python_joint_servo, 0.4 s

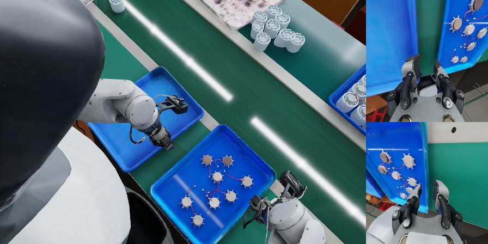R joints -69 -40 61 -97 -20 21 70, 367 -265 51, 11 30 -95, 0 -95 -30, 29. L joints 72 -65 -47 -112 48 48 -76, 296 56 78, 13 -29 -95, 0 -95 30, 29. Camera 141 -187 967, 25 27 -93, 73 -68 0
right.servo_j([-1.211, -0.692, 1.066, -1.689, -0.355, 0.374, 1.220])
right.gripper.move(0.029)
left.servo_j([1.258, -1.140, -0.812, -1.955, 0.845, 0.835, -1.329])
left.gripper.move(0.029)

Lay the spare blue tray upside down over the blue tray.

right.servo_j([-1.240, -0.572, 1.097, -1.777, -0.254, 0.385, 1.195])
right.gripper.move(0.030)
left.servo_j([1.348, -0.991, -1.031, -1.990, 0.638, 0.635, -1.331])
left.gripper.move(0.030)
